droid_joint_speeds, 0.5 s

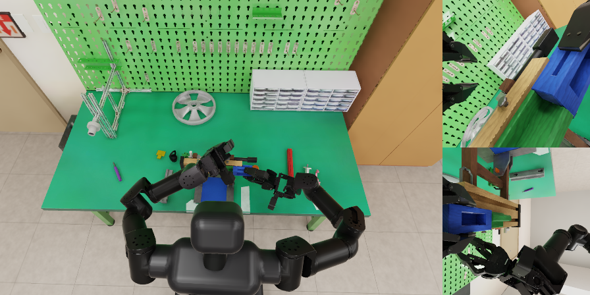R joints -47 -63 71 -90 38 -43 -27, 448 -119 273, 29 96 0, -1 0 100, 42. L joints -50 27 -58 -111 -71 2 -67, 563 -31 347, 80 -35 -49, -5 78 -62, 34. Camera -151 -29 1428, 54 2 -84, 4 -100 0

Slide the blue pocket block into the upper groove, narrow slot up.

[0.01, 0.05, 0.00, -0.06, -0.03, 0.09, 0.07, 0.65, 0.00, 0.00, 0.00, 0.00, 0.00, 0.00, 0.00, 0.69]
